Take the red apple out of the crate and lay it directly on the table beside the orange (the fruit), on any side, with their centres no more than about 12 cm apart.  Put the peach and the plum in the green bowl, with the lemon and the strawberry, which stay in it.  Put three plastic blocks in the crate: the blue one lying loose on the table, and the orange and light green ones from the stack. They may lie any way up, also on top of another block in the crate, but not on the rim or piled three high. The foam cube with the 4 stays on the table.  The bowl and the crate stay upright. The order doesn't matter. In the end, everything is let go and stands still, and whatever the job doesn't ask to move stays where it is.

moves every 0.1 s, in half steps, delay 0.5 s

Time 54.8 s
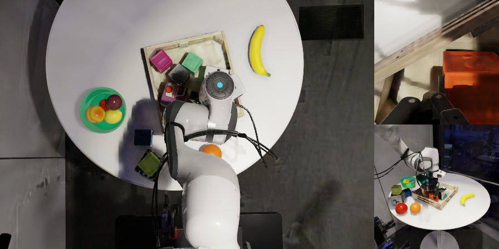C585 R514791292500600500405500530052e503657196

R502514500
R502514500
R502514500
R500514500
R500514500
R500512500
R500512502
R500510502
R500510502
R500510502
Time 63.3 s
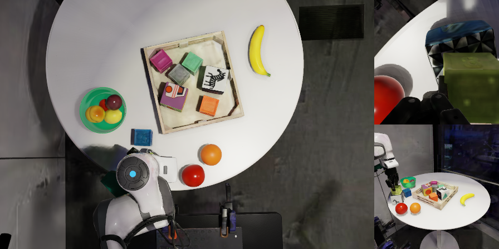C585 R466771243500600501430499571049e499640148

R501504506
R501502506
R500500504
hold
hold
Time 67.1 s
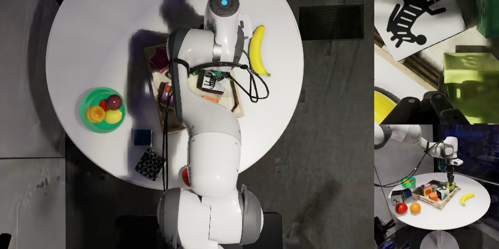C585 R519778336503600499422503562049e506684219

R476472502501498506490
R476474502501498506490
R476474502501498506490
R476474502501498506490
R476474502501498506490
R476474502501498506490
R480476500
R484480497
R492486495
R496490494
R497492492
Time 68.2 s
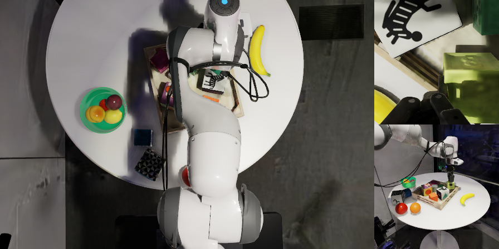C585 R518777337502600500422502562049e506685219

R499492494
R499492494
R499492494
R499492494
R499494494
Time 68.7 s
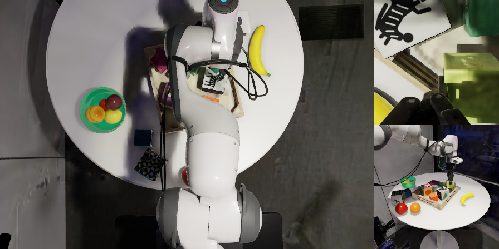C585 R516775338500600500421500562049e506685219

R499494494
R499494494
R499494494
R499494494
R499494494
R499510494
R499526494
R499542494
R500556496
R500566502
R501572506
R501568508
R501560510
R501548510
R501538510
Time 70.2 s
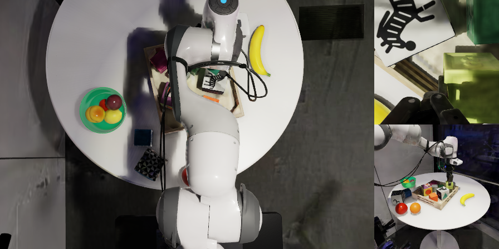C585 R516779336500600498421501562049e506685220

R501528510504500500519
R501522510504500500519
R501518510506500499519
R501516512506500499512
R501516510
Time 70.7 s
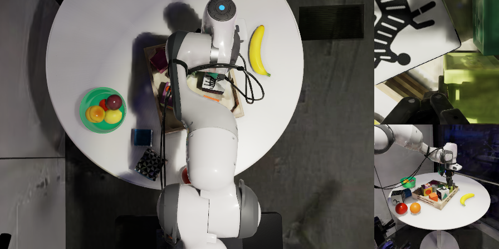C585 R516788336500600498421501562049e506689221

R501516508
R501516508
R501516508
R501516508
R501516508
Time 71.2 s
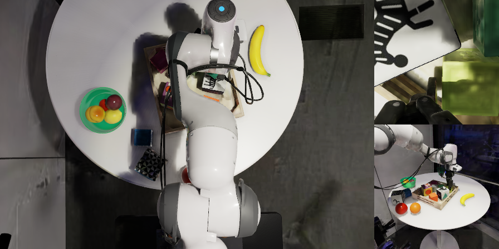C585 R516789336500600498421501562068e506689221

R501516508
R501516506
R500512502
R500506502
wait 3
R499464494
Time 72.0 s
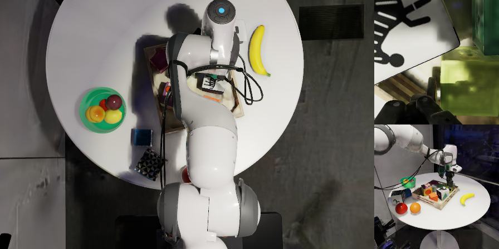C585 R516790337500600500421500562068e506689222

R499430490
R495400484500496500500
R492382477498492500500
R473382448494486501519
R457390423494482499519
R430408388494476499516
R411420357492472499507
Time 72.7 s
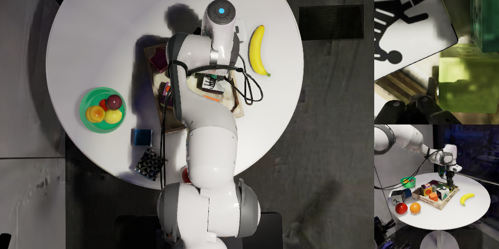C585 R516788338500600502421499562068e505688221

R400438336494470499500
R395452326496470496500
R396468322498468496500
R400480320499468494500
R403492324501468494500
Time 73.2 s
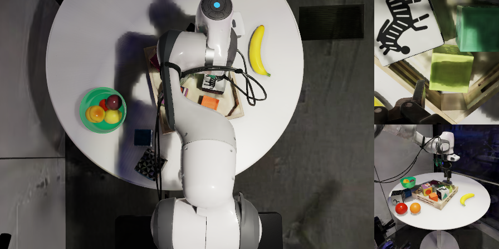C585 R509770332499600502415498553087e503675213

R407498327501468494500
R407508331503466494500
R410514337503466494500
R419522348503468494500
R426528360505470494500
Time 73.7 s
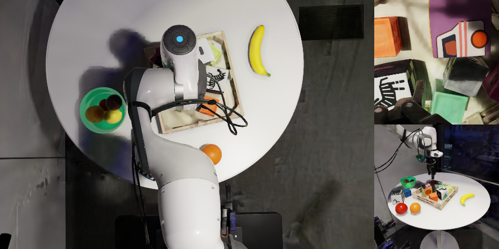C585 R487763307497600499407498537087e498657195

R442534387505474494500
R456540407505476494500
R479542440505482494500
R493544466505486494500
R505538486504492496500
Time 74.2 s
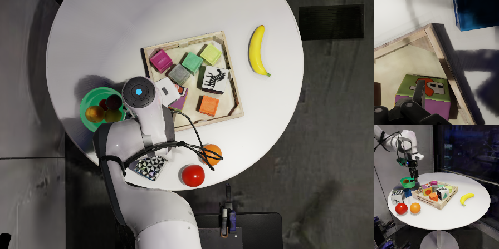C585 R465768280497600498402498519087e494647179

R506534497504494496500
R504522504502494496500
R505512508502496496500
R505504508502496496500
R503498510504496496500
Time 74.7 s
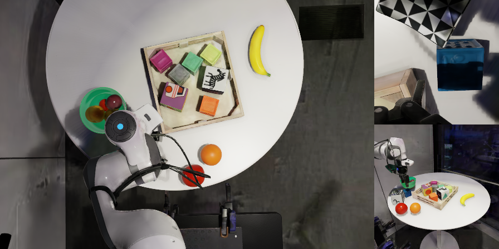C585 R457778265498600499400498508087e493645174

R503496510504496496500
R505498510504496496500
R505498508502496496500
R505498508502496496500
R505498508502496496500
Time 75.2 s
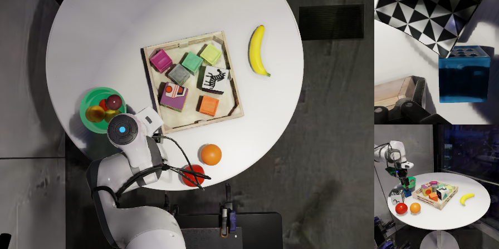C585 R457781264498600499400498507087e492646175

R505498508502496496500
R505498508502496496500
R503498506
R503498506
R500498504
R498498504
R498498504
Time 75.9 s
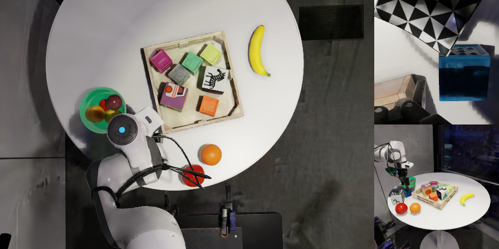C585 R457781265499600499400499506087e492646175

R498498504
R498498504
R496498504
R496498504
R496498504
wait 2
R500514502
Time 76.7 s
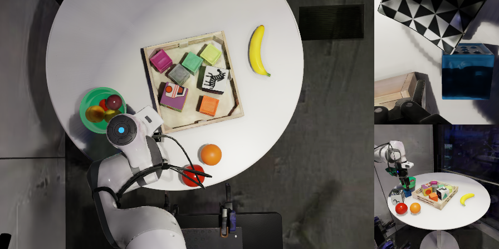C585 R458781265500600500400500505087e492646175

R502528500
R502542502
R502552500
R500552500
R500548498
R500538498
R502528498
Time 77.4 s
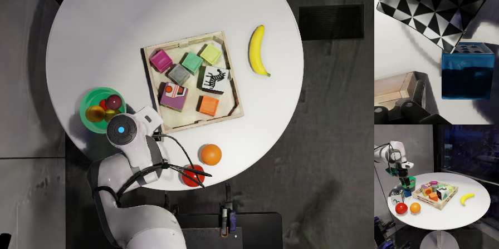C585 R458783265500600500400500504087e492647177

R502518500502502500460
R502510500502502500460
R502506500502502498460
R504502498502502498460
R502502498500502500460
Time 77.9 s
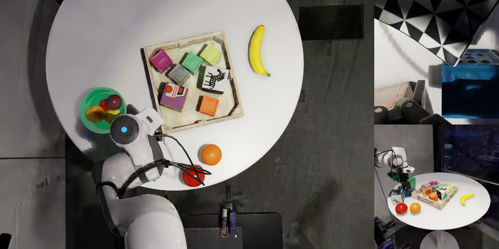C585 R458791265500600499400500504087e491649182

R502502498500502500460
R502502498500504500460
R502502498500504500460
R502502498500504500460
hold
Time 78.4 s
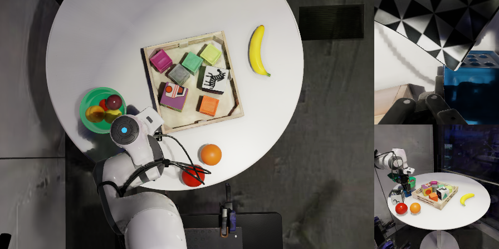C585 R458793266500600500400500503052e491650184

hold
hold
hold
hold
R502502496
R503468492
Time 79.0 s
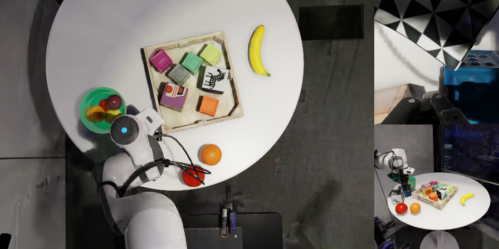C585 R458793266500600500400500503049e491650184

R505432488
R505390488
R505354486
R503344486
R501348484
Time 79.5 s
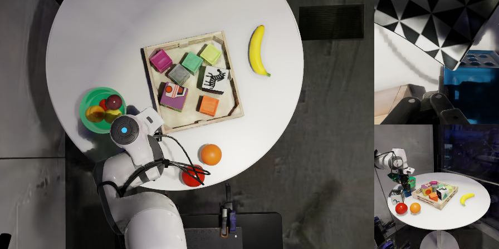C585 R458793266500600500400500505049e491649183

R503372492
R508392501496498502490
R525410538496500502490
R544420572496504504490
R566436611496506504490
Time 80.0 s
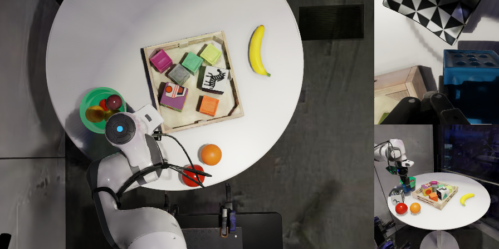C585 R459776267501600501400501507049e493645174

R576452636494506504490
R577476654492506503490
R576494664492506503490
R568514665492504503490
R564526661492504503490
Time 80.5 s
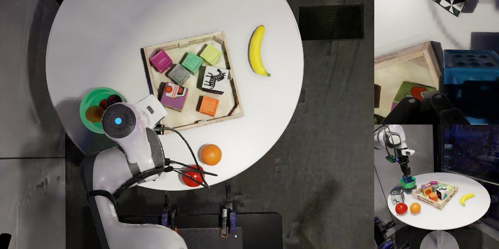C585 R464758273502600503401501510049e495643167

R552538640492502503490
R540546621492502503490
R521552586494500504490
R505552560494498504490
R493544535496496504490
